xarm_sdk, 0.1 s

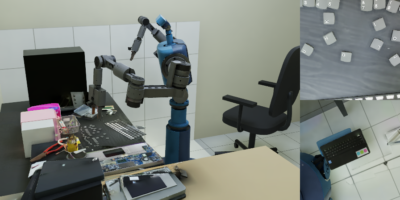R 324 -487 259, 36 7 -93, -6 -99 -9, 68. L 487 313 130, 8 6 -99, 53 -85 -1, 68. Base. Camera 208 1979 819, -1 -94 -34, -100 1 0
right.set_servo_cartesian([324.3, -486.6, 258.7, -174.2, -21.0, -5.5])
right.set_gripper_position(850)
left.set_servo_cartesian([487.4, 313.4, 130.1, -179.5, -6.1, 32.1])
left.set_gripper_position(850)
base.move(0.0, 0.0, 0.0)

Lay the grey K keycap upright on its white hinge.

right.set_servo_cartesian([324.4, -486.5, 258.5, -174.3, -20.9, -5.5])
left.set_servo_cartesian([480.8, 339.6, 76.4, -179.8, -1.0, 31.8])
base.move(-0.3, 0.1, 0.0)
